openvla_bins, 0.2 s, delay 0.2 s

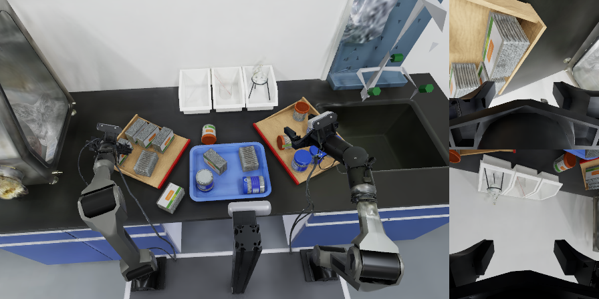R 243 -80 871, -47 -50 73, -87 43 -26, 83. L -458 -25 1092, -31 -24 92, -92 -16 -35, 84. Camera 1032, -1 -55 -83

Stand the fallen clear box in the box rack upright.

128 128 128 128 128 128 255 146 144 127 137 150 137 254
